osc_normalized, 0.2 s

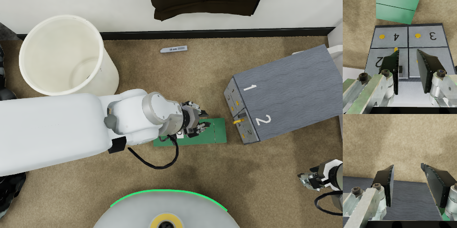R 273 -328 189, 0 0 -100, -42 91 0, 40. L 416 -53 205, 13 -52 -85, 96 27 -2, 25. Camera 306 1 860, 19 8 -98, 3 -100 -7

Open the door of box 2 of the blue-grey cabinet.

[0.000, 0.000, 0.000, 0.000, 0.000, 0.000, 0.21, 0.040, -0.281, 0.085, 0.037, -0.003, 0.057, 0.48]
